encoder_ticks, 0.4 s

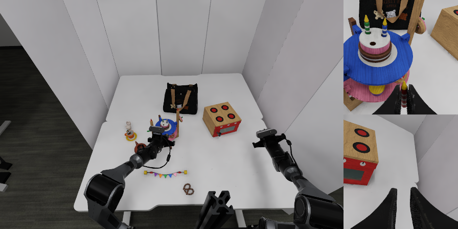R joints -18 79 -39 -23 -20 -9, 406 -380 246, 94 -9 -32, 6 -90 44, 15. L joints -26 90 -53 -30 -4 19, 422 121 195, 77 -34 -54, -31 -94 15, 6. Camera -129 78 961, 68 1 -73, 0 -100 -2
1839,2947,1603,1783,1824,1942,15,1755,3077,1439,1711,2003,2267,6

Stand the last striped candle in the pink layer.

1870,2988,1590,1389,1550,2326,14,1724,3148,1364,1513,1735,2483,0
